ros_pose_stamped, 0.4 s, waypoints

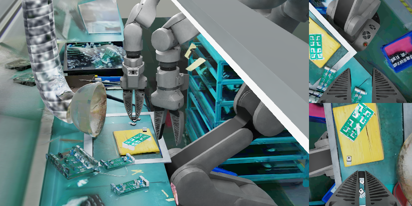R 533 -80 60, 1 1 -100, 96 -30 0, 14. L 516 266 117, -2 -1 -100, -59 81 0, 63. Camera 1037 1665 815, -30 -88 -36, -95 32 0
right_pose: {position: {x: 0.5329, y: -0.0802, z: 0.0602}, orientation: {x: -0.805, y: -0.593, z: -0.005, w: 0.001}}
right_gripper: {position: 0.0141}
left_pose: {position: {x: 0.5155, y: 0.2663, z: 0.1174}, orientation: {x: 0.307, y: -0.952, z: 0.000, w: 0.009}}
left_gripper: {position: 0.0627}

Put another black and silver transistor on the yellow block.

right_pose: {position: {x: 0.5421, y: -0.0186, z: 0.0375}, orientation: {x: -0.803, y: -0.596, z: -0.001, w: 0.002}}
right_gripper: {position: 0.0115}
left_pose: {position: {x: 0.5156, y: 0.2664, z: 0.1174}, orientation: {x: 0.307, y: -0.952, z: 0.001, w: 0.010}}
left_gripper: {position: 0.0640}
